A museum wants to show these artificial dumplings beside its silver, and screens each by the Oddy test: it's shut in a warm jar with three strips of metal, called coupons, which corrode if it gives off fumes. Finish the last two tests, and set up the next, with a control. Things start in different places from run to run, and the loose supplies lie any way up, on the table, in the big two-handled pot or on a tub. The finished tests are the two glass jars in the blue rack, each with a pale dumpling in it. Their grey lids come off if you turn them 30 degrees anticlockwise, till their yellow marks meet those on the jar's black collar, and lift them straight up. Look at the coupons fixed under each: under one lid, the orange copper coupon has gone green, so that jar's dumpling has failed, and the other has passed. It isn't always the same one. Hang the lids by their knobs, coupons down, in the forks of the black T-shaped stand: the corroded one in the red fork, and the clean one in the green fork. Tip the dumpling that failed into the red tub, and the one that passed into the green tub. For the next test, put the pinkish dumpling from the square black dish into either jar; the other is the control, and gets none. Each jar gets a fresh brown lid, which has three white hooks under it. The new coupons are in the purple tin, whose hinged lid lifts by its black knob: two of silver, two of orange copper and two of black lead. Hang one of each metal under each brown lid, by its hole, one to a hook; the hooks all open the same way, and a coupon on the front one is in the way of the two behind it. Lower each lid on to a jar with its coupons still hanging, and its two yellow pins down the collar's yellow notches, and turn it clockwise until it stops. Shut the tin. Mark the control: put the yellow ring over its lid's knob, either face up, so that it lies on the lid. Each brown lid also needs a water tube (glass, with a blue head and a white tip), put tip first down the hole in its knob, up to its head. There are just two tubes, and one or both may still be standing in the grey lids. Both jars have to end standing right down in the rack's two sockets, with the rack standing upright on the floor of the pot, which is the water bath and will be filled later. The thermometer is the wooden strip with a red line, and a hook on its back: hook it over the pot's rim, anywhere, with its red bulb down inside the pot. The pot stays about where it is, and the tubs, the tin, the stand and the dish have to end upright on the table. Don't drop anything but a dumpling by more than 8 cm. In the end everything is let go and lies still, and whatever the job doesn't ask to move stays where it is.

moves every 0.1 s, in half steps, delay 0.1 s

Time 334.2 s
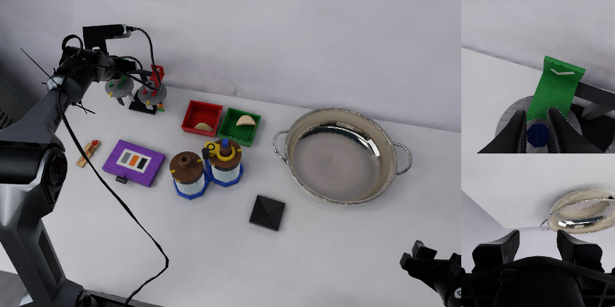C561 R585652286528577557407507536054 L422660405488574566599504514012

L502416491
L505418487
L508424482500502498490
L528432457500506498490
L545440435498510498490
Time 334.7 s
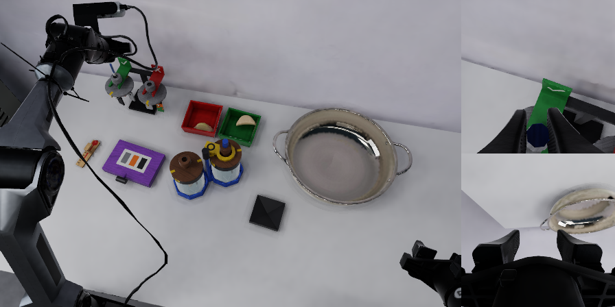C561 R585652286528577557407507536054 L422646404488573567599504513012

L574450400498520498490
L596464377496528499490
L609478360496536499490
L614484357498540498490
L614488355500542498490
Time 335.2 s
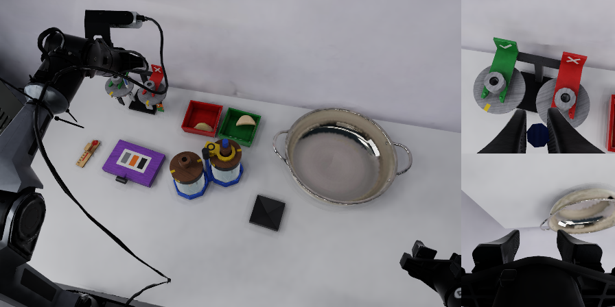C561 R585652286528577557407507536054 L438637384499574567600505496012

L614492355499544496490
L614498357499540496490
L612504357500538498490
L597516372500530498490
L579524391500522498490
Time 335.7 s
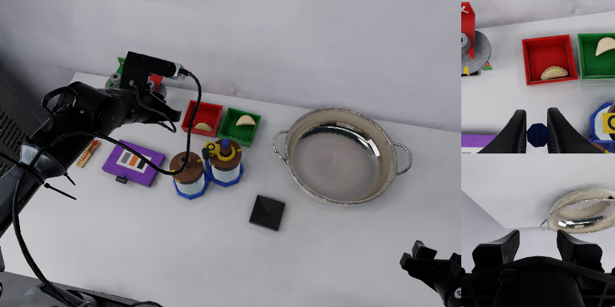C561 R585652286528577557407507536054 L463636355520575563594503466012

L550534428500512498490
L529538455500506500490
L511526477
L502512489
L497500495
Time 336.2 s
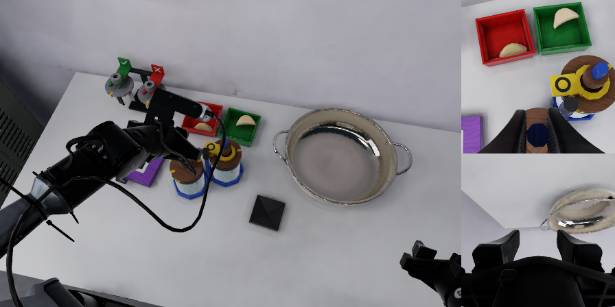C561 R585652286528577557407507536054 L473642343525575561591504458012

L497498497
L495498495
L495498495
L497500497
hold
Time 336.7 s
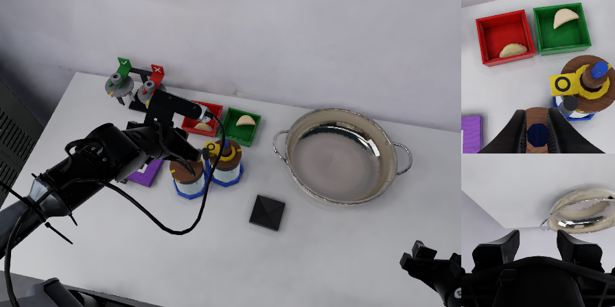C561 R585652286528577557407507536054 L472642343525575562591504459012

hold
hold
hold
L500504500503500497507
L500510500505502497500
L500510500506502499500
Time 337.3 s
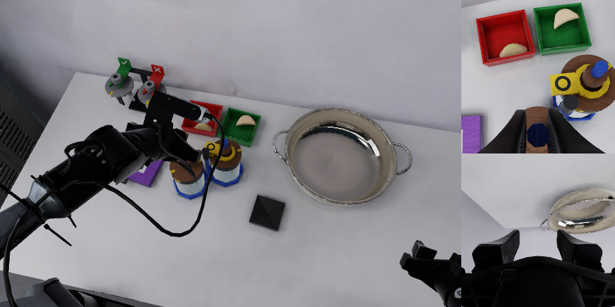C561 R585652286528577557407507536054 L472643343526574562591503459013

L500506500
hold
hold
L500506502
L502514500
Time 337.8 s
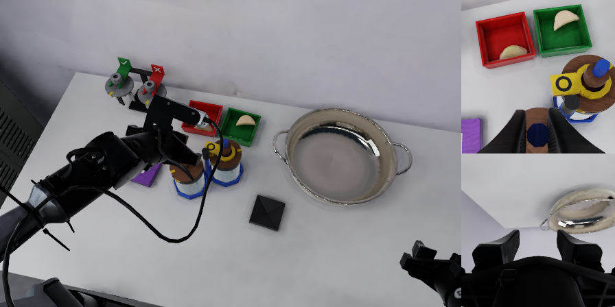C561 R585652286528577557407507536054 L472644343526573564591504458013

L502518500
L500520502
L500522502
L500524502
L500520502
